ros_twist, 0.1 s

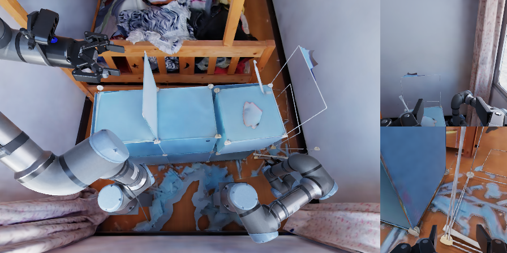R 299 -712 208, 76 28 -59, 34 -94 0, 56. L 325 123 1375, -4 -98 -19, -100 4 0, 75. Camera -31 -54 1786, 37 -1 -93, -2 -100 0

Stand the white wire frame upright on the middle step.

right_twist: {linear: {x: 0.096, y: 0.042, z: -0.081}, angular: {x: 0.00, y: -0.01, z: 0.06}}
right_gripper: {position: 0.056}
left_twist: {linear: {x: 0.000, y: 0.000, z: 0.000}, angular: {x: 0.00, y: 0.00, z: 0.00}}
left_gripper: {position: 0.075}
